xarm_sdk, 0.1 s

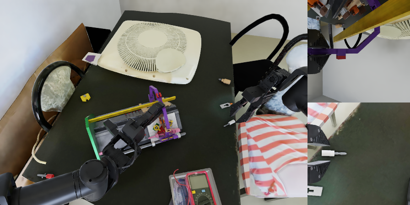R 497 -356 50, -9 24 -97, 94 34 0, 32. L 509 3 194, 66 -75 0, -1 0 100, 12. Camera 142 78 750, 57 -8 -82, -13 -99 0
right.set_servo_cartesian([497.3, -356.1, 50.3, -180.0, -15.0, 110.0])
right.set_gripper_position(250)
left.set_servo_cartesian([509.1, 2.9, 193.7, 89.7, -0.5, 41.1])
left.set_gripper_position(96)

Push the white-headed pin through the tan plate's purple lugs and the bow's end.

right.set_servo_cartesian([500.4, -363.5, 49.3, -179.1, -14.8, 110.0])
right.set_gripper_position(253)
left.set_servo_cartesian([509.1, 2.8, 193.8, 89.7, -0.5, 41.1])
left.set_gripper_position(0)
